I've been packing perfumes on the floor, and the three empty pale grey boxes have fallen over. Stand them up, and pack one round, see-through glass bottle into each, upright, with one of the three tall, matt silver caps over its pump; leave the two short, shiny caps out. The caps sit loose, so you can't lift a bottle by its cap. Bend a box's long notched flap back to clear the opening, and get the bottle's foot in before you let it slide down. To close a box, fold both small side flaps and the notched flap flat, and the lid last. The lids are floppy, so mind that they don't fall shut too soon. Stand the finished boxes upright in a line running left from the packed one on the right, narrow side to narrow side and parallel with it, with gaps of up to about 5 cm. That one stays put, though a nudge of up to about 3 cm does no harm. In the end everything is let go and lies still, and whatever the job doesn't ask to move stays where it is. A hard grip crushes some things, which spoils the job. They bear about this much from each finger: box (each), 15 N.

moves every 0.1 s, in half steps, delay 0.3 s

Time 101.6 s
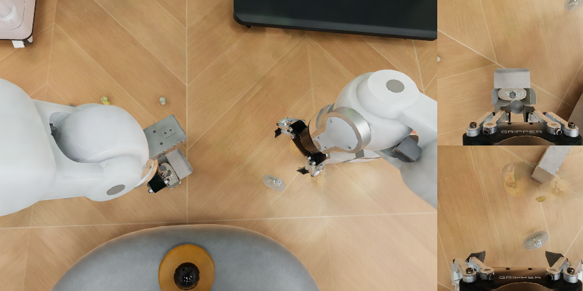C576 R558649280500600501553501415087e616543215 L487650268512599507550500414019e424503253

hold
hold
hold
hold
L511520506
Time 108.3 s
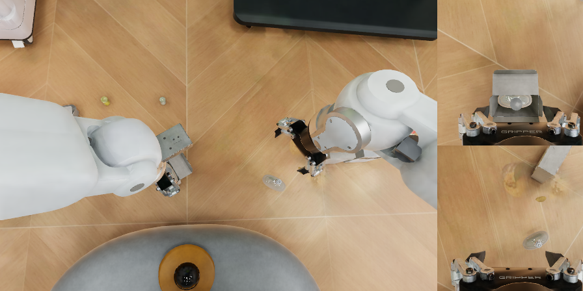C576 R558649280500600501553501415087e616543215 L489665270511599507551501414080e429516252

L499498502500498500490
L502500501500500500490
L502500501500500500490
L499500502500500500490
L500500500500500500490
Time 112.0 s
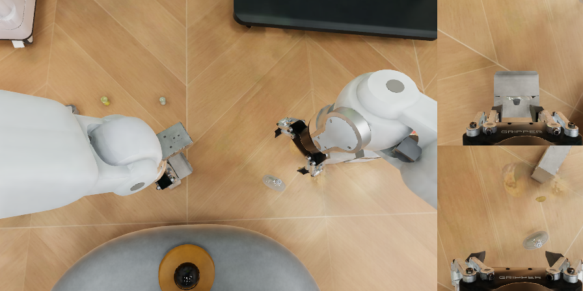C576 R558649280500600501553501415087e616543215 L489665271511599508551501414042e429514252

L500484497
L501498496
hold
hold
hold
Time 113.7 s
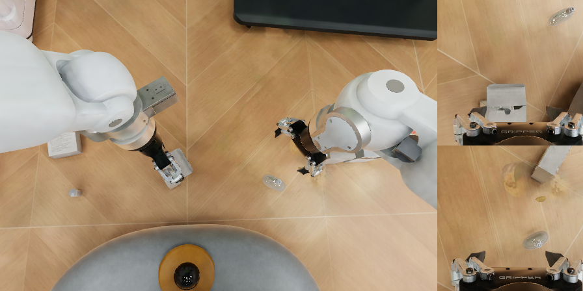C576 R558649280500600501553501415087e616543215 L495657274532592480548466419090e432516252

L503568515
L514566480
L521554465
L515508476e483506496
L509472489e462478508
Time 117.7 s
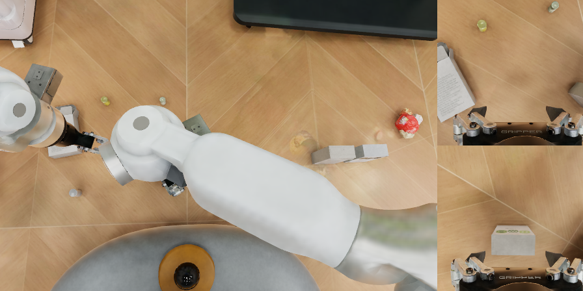C576 R487661270499600500553500415087e566560230 L443667285510599505597491479090e411512246

R506500502 L452518515508480506500
R503500503 L454518512509480505500
L452518517511476506500
L450518513508478506500
L472512508505488504500e487518484
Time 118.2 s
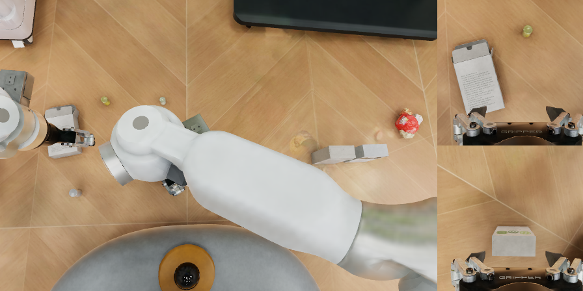C576 R488661270500600501553501415087e567559231 L431671290503599514600497498090e407516242

L478508508504490501500e486516486
L480510509506488499500
L474510510506490502500
L479508506503492503500
L483506504503492503500
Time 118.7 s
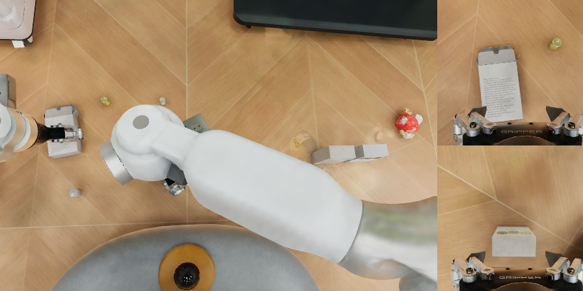C576 R488661271500600501553501415087e567559231 L423674292498598519599500512090e404519239

L485506506504494501500
L485506503504494501500
L483506504504494501500
L486506504502494501500
L493504502
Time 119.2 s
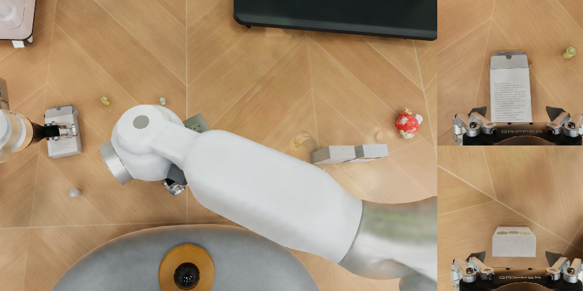C576 R488661271500600501553501415087e567559231 L418676294495597522598501518090e403521238

hold
hold
hold
R500526500
R500550500
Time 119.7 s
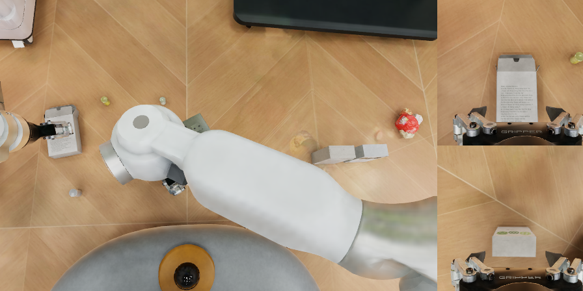C576 R488661271500600501553501415087e566559231 L416676294494597523598501521090e403522238

R505566494498502499500
R504568493
R502542494498502499495
R501516493498502499495
R500502497497500500492
R500500497499500502492
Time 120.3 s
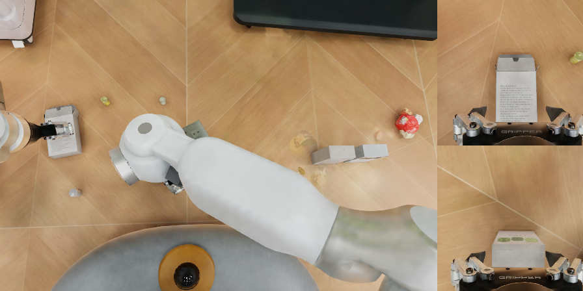C576 R488674271500600501552501415087e562562229 L417676294494597523598501521090e403522238

R501500498500500500492
R501500498500500500492
R501502498500500500492
R501502498500500500494
R501502498500500500495
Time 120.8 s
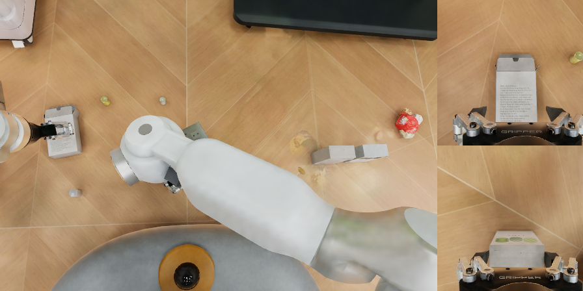C576 R488674271500600501552501415075e561562228 L417676294494597523598501521090e403522238

R501502498500500500495
R501502498500500500506
R513458500500492500500
R524416502500484500500
R543422517502478501500
R555450525503476503500
R568474515501478498500
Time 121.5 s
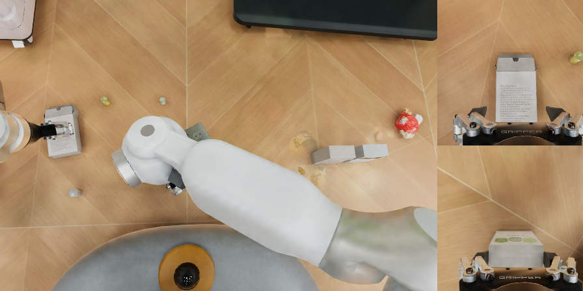C576 R491667270500600499556499417074e566560229 L417676294494597523598501521090e403522238

R571486514501478498500
R568490515500478500500
R576494518501480498500
R550494515503486500500
R550496515503486500500
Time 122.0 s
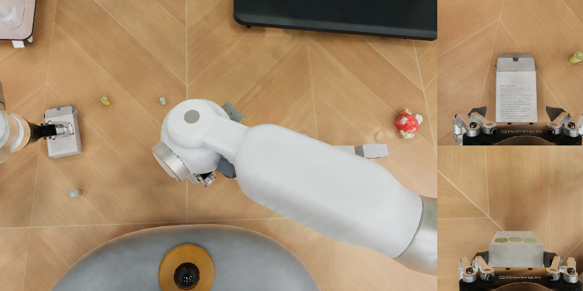C576 R507661273499600500572500431074e582554232 L417676294494597523598501521090e403522238

R558496514500482500500
R577496520501480498500
R553494518501486498500
R551494514501486498500
R558494514502482501500
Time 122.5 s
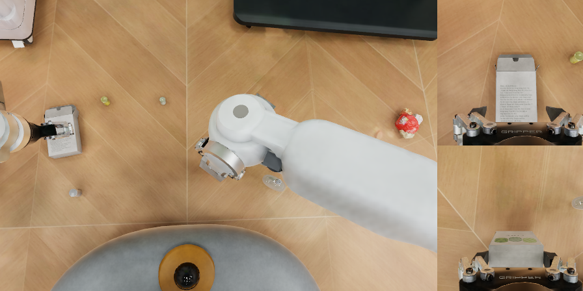C576 R522661275499600500582501443074e593550231 L417676294494597523598501521090e403522238

R580496519501480498500
R555496515501488498500
R550494515503488500500e527490486
R558494514502480501500e532488483
R575496515500480500500
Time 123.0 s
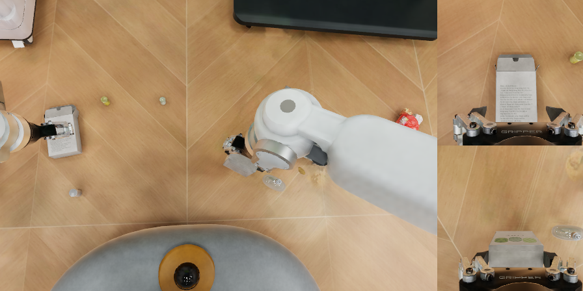C576 R536661277500600500589500455074e603544229 L417676294494597523598501521090e403522238

R554498513501488498500
R554496516501488498500
R560496516500482500500
R582496521501482498500
R557496516501488498500
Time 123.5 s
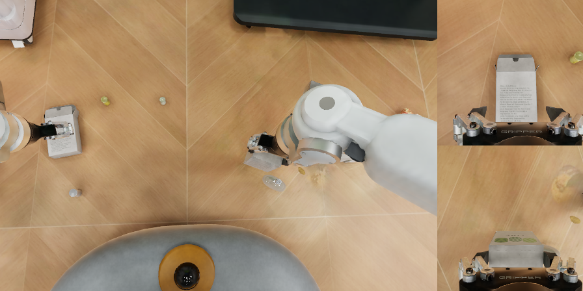C576 R549661279498600500595501470074e610541226 L417676294494597523598501521090e403522238

R553496515501486498500
R558498517502480501500
R583498519501482498500
R559498513501490496500e515464513
R540514512501488498500e499472523
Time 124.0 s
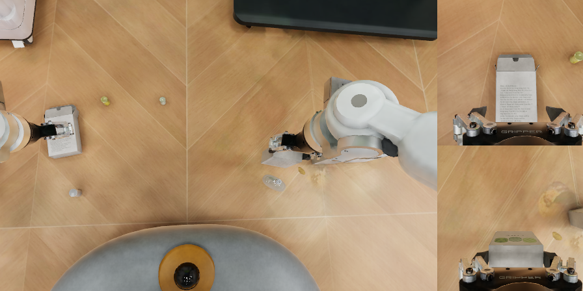C576 R564661282498600500599502486074e615536225 L417676294494597523598501521090e403522238

R530528514500482500500
R541532510500484497500
R528526510501488498500
R515514507501492498500e490480525
R506516502e485478531
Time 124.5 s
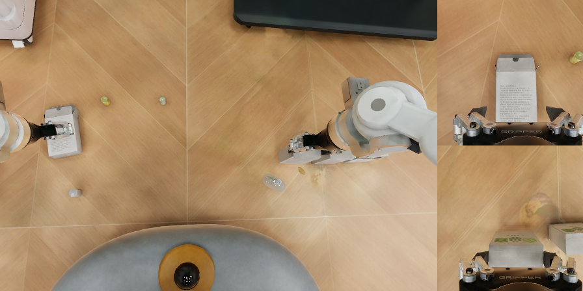C576 R576666284499600500600501499074e616531227 L417676294494597523598501521090e403522238

R504514508
R504514508
R501512508
R499514504e484490523
R499516502e481488526
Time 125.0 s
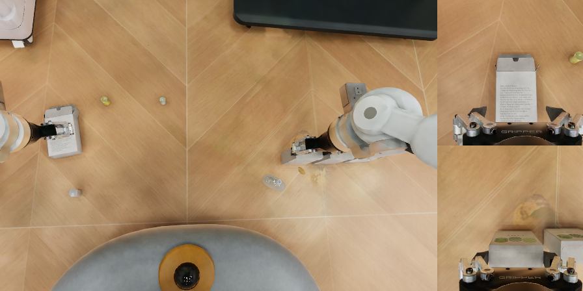C576 R578670284499600500600501503074e613530231 L417676294494597523598501521090e403522238

R505512507501496498500
R504504511
R501500508
R501500506e493492512
R502500504501498498514e494492511
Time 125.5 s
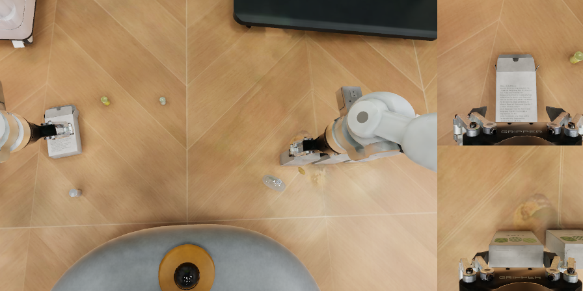C576 R578674284499600500600501503074e611529234 L417676294494597523598501521090e403522238

R502500504501498498513
R500498503500500500510
R500498503
R500500503
hold
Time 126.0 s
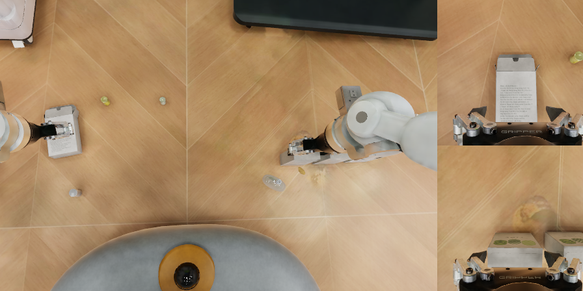C576 R578674284499600501600501504086e610528235 L417676294494597523598501521090e403522238

hold
hold
hold
hold
hold
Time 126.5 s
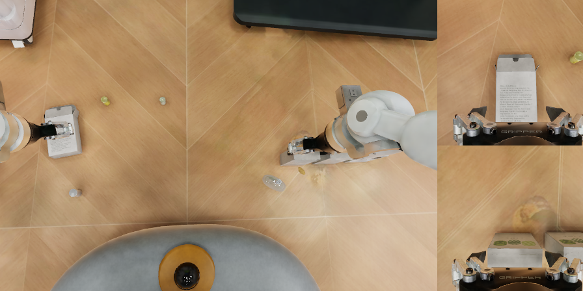C576 R578674284499600500600501504086e611527235 L417676294494597523598501521090e404523238

R500470500 L499518504
R498440499 L499534507
R500422503 L499544507
R497446503 L496530505
R483474486502514501495e510474503 L495538509
R470492465500528500495e506486502 L496556515
R464504449498532499492 L498542509500500500495
R458512447498536499492 L492514504502498501495e505520488
